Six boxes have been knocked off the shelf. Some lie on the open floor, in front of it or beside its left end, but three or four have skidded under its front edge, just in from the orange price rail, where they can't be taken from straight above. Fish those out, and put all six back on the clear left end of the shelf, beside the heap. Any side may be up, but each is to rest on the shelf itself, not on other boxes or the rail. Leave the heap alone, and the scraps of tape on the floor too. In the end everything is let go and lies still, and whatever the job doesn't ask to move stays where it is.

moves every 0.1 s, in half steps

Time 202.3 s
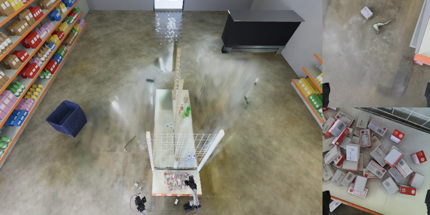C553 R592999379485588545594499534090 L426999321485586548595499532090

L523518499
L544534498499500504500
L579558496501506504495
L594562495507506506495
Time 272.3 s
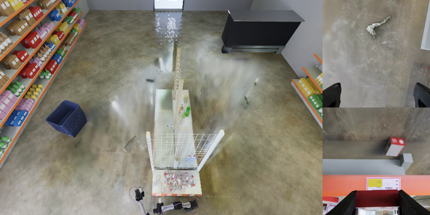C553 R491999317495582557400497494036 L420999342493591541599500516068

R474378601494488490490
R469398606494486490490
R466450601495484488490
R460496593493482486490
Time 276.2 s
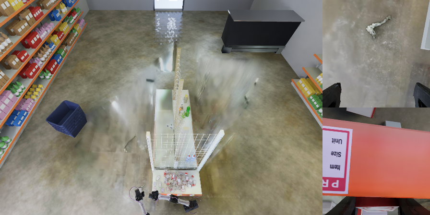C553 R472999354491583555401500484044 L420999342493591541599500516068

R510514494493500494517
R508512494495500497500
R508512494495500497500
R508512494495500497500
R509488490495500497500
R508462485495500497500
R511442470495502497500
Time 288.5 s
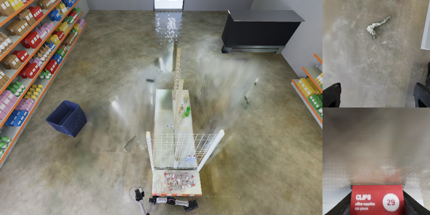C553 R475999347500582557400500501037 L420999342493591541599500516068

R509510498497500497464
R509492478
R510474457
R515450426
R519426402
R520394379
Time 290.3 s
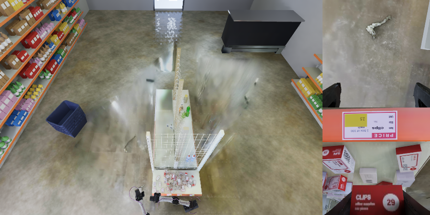C553 R485999347506583555400504504037 L420999342493591541599500516068

R517522566493492503490
R502538554496492509490
R489542545496494516490
R479528528498494518490
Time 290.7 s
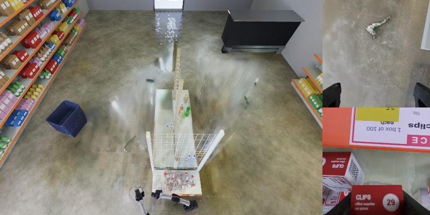C553 R490999356510584553401510503037 L420999342493591541599500516068

R472514514497494520490
R472504504498494518490
R478506497498496516490
R485506494497498512490
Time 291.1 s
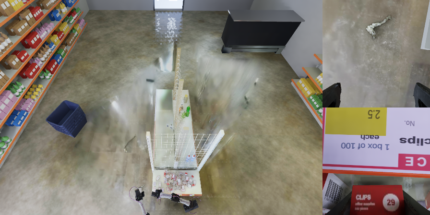C553 R488999359505584554400505501037 L420999342493591541599500516068

R489506495498498510490
R491506494498498508490
R496512493497498505490
R498510491495498505490
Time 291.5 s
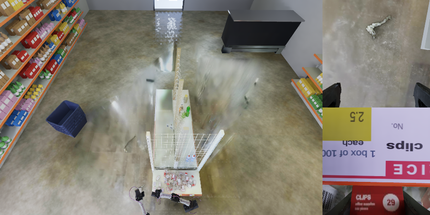C553 R487999360502583555400502501037 L420999342493591541599500516068

R500510490493498503490
R503510486494498501490
R505510487492498500490
R505510487492498500490
R506510485492498500490
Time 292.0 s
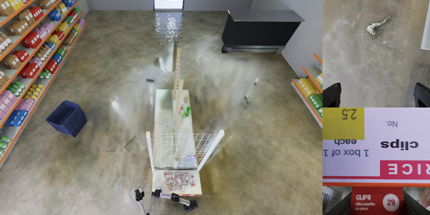C553 R486999360502583556400501501037 L420999342493591541599500516068

R506510485492498500490
R508510485492498500490
R508510485492498500519
R508510485490498498519
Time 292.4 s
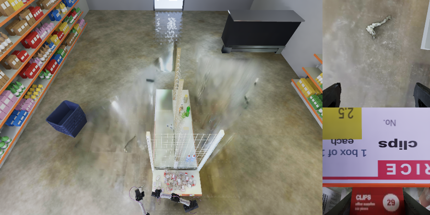C553 R486999360501582557400501502046 L420999342493591541599500516068

R508510483490498498518
R506508483490498500500
R506508483490498500500
R506508483490498500500
R507482481490498500500
R507458479490498500500
R505422468492498498500
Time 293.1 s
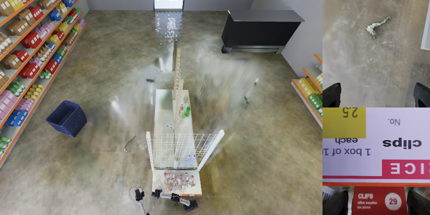C553 R487999360502583556400502501055 L420999342493591541599500516068

R504386458494498499500
R502380439
R504388415
R518418389503500505505
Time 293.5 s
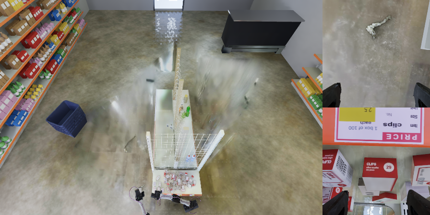C553 R486999352503584554400504500056 L420999342493591541599500516068

R525438378505502505505
R535452393505504505513
R539458413505506505511
R537460441504508507506
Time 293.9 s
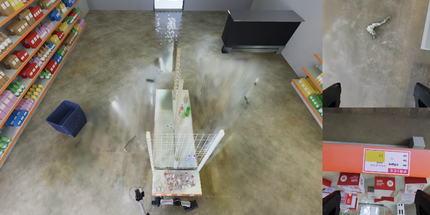C553 R490999333503584554400506497070 L420999342493591541599500516068

R532456458506508510500
R522456478506508510500
R512456491506506510500
R505458495504504509500
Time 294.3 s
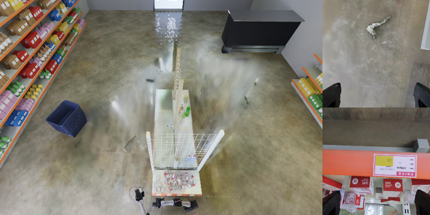C553 R493999330504584554400505501070 L420999342493591541599500516068

R505460495504502507500
R505460497504502507500
R505460497504500507500
R505460495504500507500
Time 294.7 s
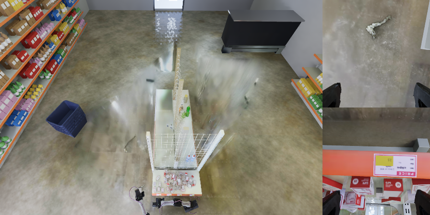C553 R493999330504584554400504501070 L420999342493591541599500516068

R505460495504500507500
R503460497504500507500
R501460496504500507500
R501460496504500507500
R501458496504500507500
R501458496504500507500
R501460496504500507500
R501460496504500507500
R501458496504500507500
R501458496504500507500
R501460496504500507500
R501458496504500507500
R501458496504500507500
R501458496504500507500
R501460496504500507500
R501458496504500507500
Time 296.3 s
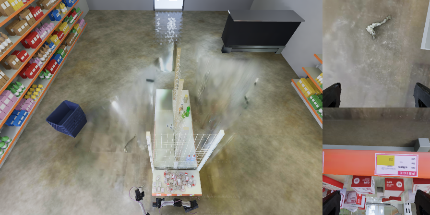C553 R494999330504584555400504501070 L420999342493591541599500516068

R501462496504500507500
R501468496503500507500
R501470496503500505500
R501472496503500505500
R501472496503500505500
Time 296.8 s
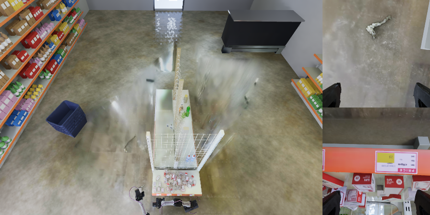C553 R494999330504584555400504501070 L420999342493591541599500516068

R499472498503500507500
R499472498503500507500
R499472498503500507500
R499472498503500507500
R499472498503500507500
R500476498
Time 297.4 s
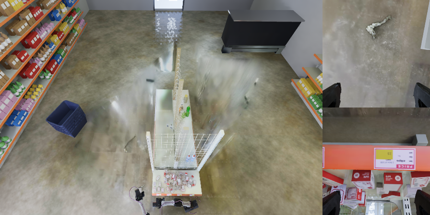C553 R493999330502583555400502501070 L420999342493591541599500516068

R500484498
R504498499
R504506499
R504506499
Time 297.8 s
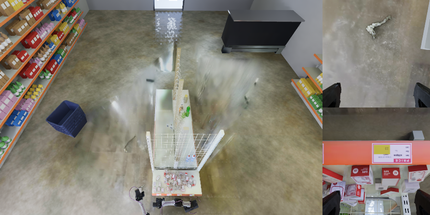C553 R493999330501583556400500501070 L420999342493591541599500516068

R504506499
R504506501
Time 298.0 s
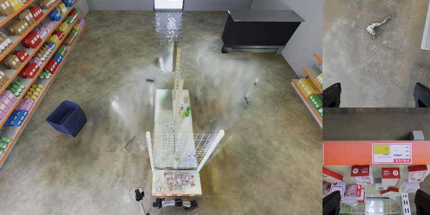C553 R493999330501583556400500501070 L420999342493591541599500516068

done
